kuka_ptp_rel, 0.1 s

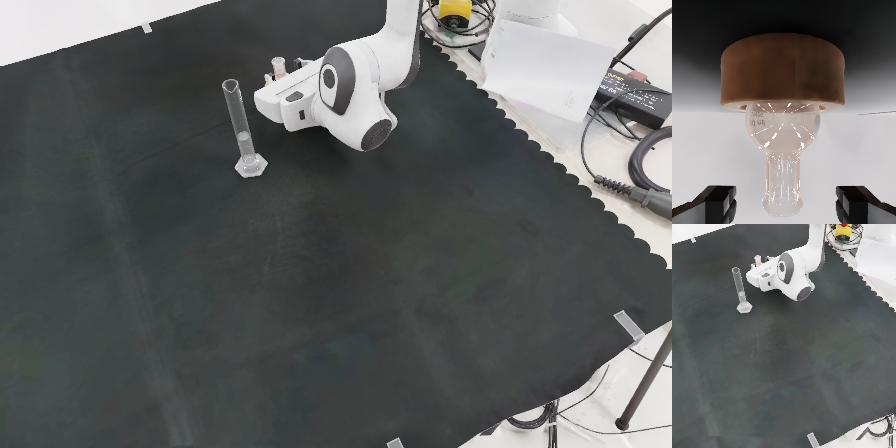R joints 6 39 1 -130 -94 96 33, 476 -140 84, 20 -97 -10, 98 21 0, 56. Camera 750 701 748, -23 -54 -80, -89 45 -4

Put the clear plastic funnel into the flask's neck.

PTP_REL {A1 0.99, A2 -2.28, A3 1.08, A4 -1.21, A5 2.33, A6 -0.85, A7 -8.63}
GRIP(57.8)
